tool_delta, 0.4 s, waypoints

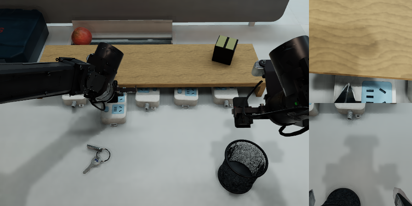R 232 456 334, 0 89 45, 100 0 1, 87. L -134 565 494, -4 82 56, 100 1 6, 0. Camera 607, 0 77 64, 100 0 0

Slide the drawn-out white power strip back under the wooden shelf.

R500500500500500500501 L485506467500498500553
